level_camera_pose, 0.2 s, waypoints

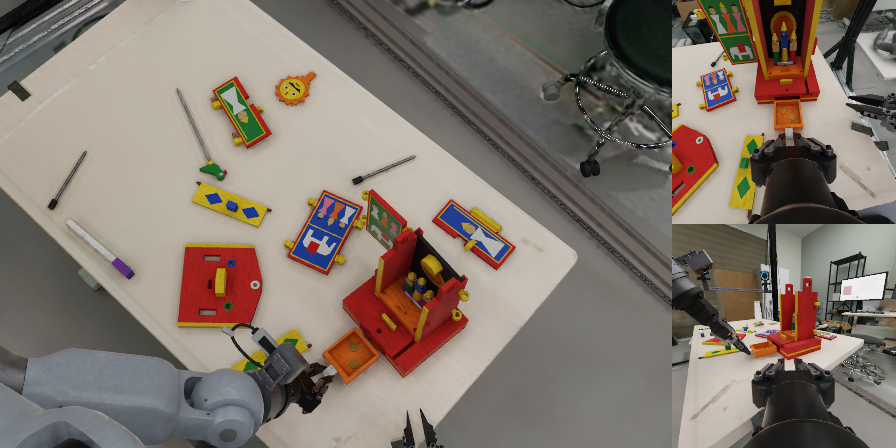R 121 1292 272, -14 21 97, 99 1 14, 20. L -13 1312 343, 44 82 36, 63 0 -78, 16. Camera 1335, 0 91 42, 100 0 0
R530823318486521597599501514020 L497828336544582536563500422016

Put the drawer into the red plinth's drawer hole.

R530823318486521597599501514019 L498828336545582536563500422000
